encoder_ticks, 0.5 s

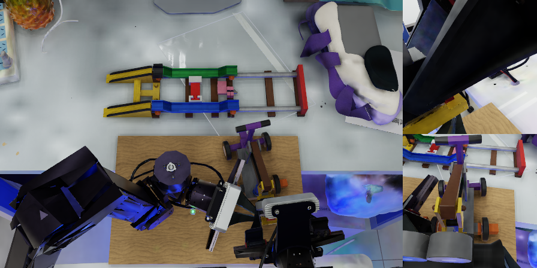R joints 94 62 36 -60 63 84, 147 -141 138, 87 8 -49, 11 -99 4, 61. L joints -54 123 45 76 60 20, 136 -127 92, -40 -92 1, -88 38 -29, 0. Camera -5 -2 855, 37 -2 -93, -4 -100 1
3119,2749,2458,1365,2762,3002,61,1434,3448,2558,2918,2735,2271,0

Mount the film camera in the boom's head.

3116,2743,2456,1371,2761,2991,74,1435,3448,2560,2922,2738,2271,0
